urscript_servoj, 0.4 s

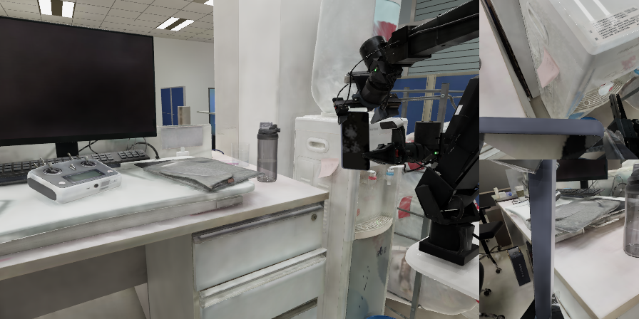R joints 57 118 47 70 -4 10, 275 140 123, 49 87 -3, 85 -49 -19, 9. L joints -23 60 55 -32 6 5, 299 161 215, 64 -39 -66, -50 -87 2, 87. Camera -187 859 278, 82 -54 -21, -55 -84 0
servoj([0.9971, 2.0573, 0.8205, 1.2204, -0.0715, 0.1673]) # right
rq_move(229) # right
servoj([-0.3949, 1.0521, 0.9637, -0.5669, 0.0983, 0.0912]) # left
rq_move(2) # left

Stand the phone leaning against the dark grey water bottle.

rq_move(255) # right
servoj([-0.3969, 1.0861, 0.9444, -0.5141, 0.1017, 0.0936]) # left
rq_move(0) # left
